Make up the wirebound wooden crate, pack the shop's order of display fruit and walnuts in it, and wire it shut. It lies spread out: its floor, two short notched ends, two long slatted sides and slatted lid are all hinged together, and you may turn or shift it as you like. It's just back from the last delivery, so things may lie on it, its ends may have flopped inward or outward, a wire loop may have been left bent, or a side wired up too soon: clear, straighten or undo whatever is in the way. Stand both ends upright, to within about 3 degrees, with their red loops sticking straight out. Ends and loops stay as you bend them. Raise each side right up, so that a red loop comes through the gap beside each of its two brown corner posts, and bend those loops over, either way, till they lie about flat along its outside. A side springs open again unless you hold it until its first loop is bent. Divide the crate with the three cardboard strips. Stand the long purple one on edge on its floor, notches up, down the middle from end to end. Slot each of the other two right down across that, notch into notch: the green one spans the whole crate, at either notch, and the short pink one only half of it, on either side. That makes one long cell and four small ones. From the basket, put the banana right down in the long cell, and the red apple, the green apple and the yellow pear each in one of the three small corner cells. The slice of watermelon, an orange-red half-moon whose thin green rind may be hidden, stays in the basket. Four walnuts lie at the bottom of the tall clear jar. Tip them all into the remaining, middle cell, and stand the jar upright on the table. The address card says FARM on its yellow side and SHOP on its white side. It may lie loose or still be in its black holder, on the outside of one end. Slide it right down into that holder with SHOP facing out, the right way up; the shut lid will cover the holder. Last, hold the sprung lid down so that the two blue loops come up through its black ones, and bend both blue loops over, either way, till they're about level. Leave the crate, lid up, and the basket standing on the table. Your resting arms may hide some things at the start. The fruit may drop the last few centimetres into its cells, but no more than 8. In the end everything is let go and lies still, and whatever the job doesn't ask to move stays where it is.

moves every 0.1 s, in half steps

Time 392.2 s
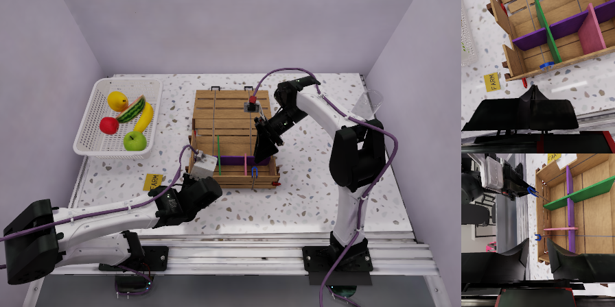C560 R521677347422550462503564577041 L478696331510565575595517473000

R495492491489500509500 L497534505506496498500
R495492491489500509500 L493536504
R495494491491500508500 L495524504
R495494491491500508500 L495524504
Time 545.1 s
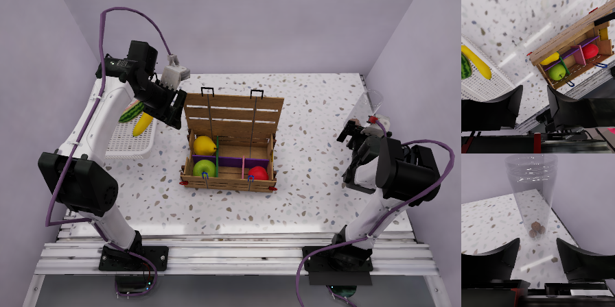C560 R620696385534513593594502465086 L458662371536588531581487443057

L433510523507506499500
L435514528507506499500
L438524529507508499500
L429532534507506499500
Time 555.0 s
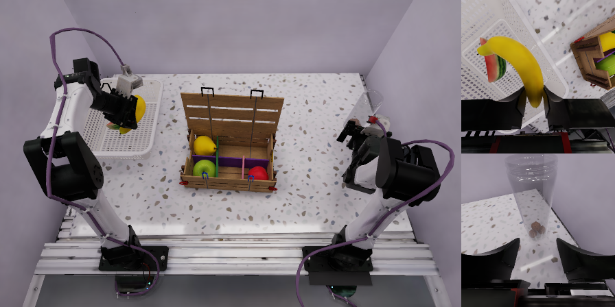C560 R620696385534513593594502465086 L422680383537585539581492442035

L501456510511496507490
L502460509511496507490
L502462509511496507490
L502462509511496507490
L502462509511498507490
L502462509511498507490
L502462509511498507490
L502462509511498507490
L502462509511498507490
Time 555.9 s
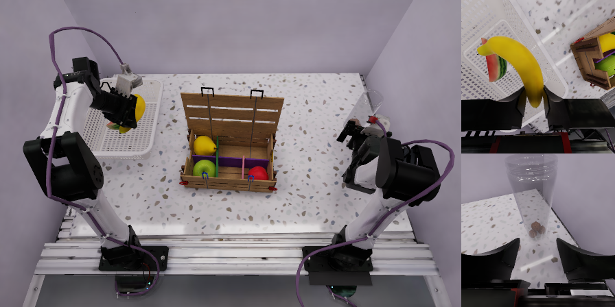C560 R620696385534513593594502465086 L422679383536585539581492442035

L502464509511498507490
L501470507510498505490
L500482506505498503490
L497494505
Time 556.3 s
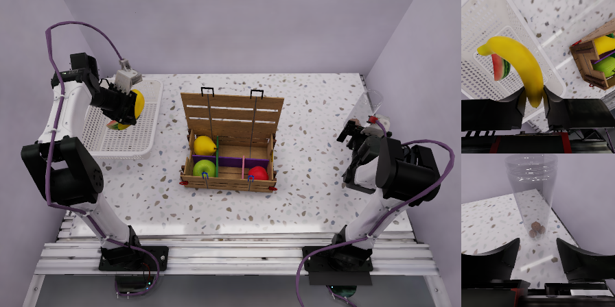C560 R620696385534513593594502465086 L422675383534584543581496442035

L497500505
L498502507
L498502504
L500502506
L497502505
L500502506
L498494494
L496488483
L500476456497496500490
L505466431496494501490
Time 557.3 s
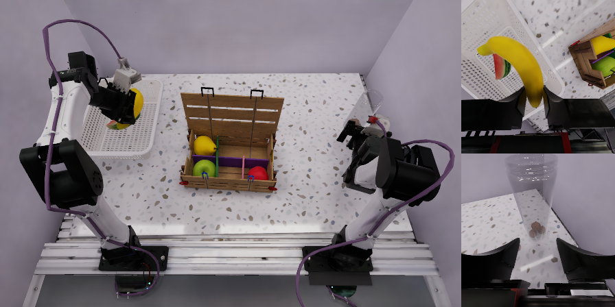C560 R620696385534513593594502465086 L422673383534583544582497442035

L506478435494494500490
L516490426486490499490
L525504424479484497490
L528516424475480495490
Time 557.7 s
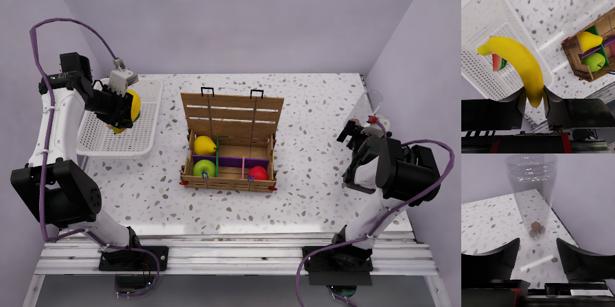C560 R620696385534513593594502465086 L425665372532584545584497446035

L545520420473476496490
L555518425473470496490
L557522431472468498490
L561524436472462498490
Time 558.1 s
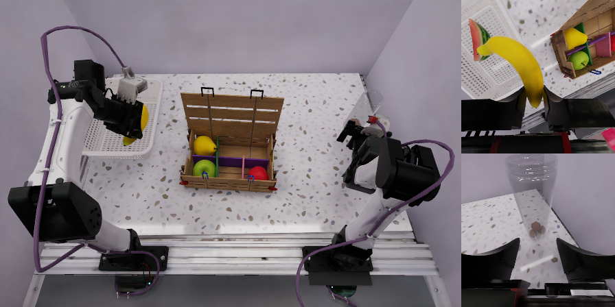C560 R620696385534513593594502465086 L434664362529587541589492454035

L561528438470456499490
L556530442472456500490
L559526445474454501490
L560526450476450502490
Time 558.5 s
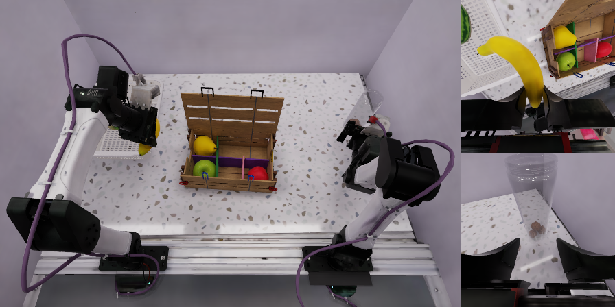C560 R620696385534513593594502465086 L445665354524590537594488469035

L552526456477452504490
L559526461480450504490
L560528465481446505490
L552528472484450506490
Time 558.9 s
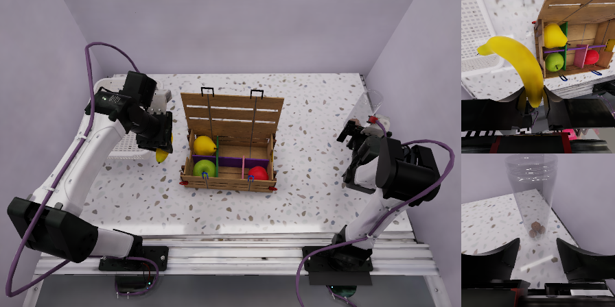C560 R620696385534513593594502465086 L458665348518592534598486487035

L557526475487446506490
L558526482491442508490
L551526489492448509490
L560526499494448508490
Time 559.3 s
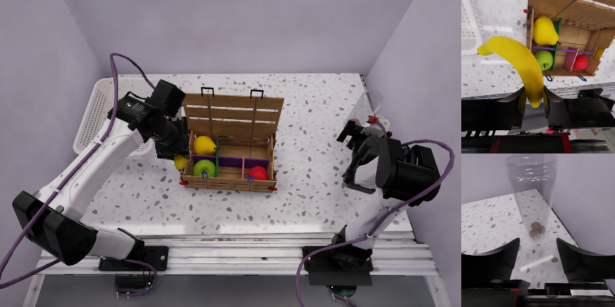C560 R620696385534513593594502465086 L469666342512593534599486505035

L562524511498442507490
L555520516501448507490
L564520520504448507490
L565520524508446506490
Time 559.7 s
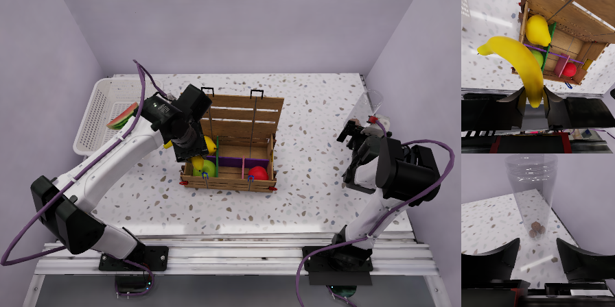C560 R620696385534513593594502465086 L480667343505593536596485525035

L556520529509450508490
L560522531511450507490
L561522538512450505490
L553518541514454507490
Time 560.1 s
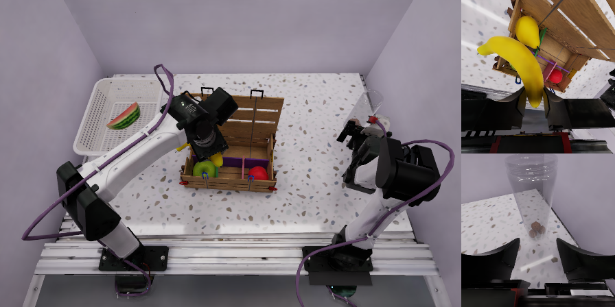C560 R620696385534513593594502465086 L492667345500591540589481542035

L559522545515454506490
L556524547517454504490
L551524548517456504490
L555524553520458502490
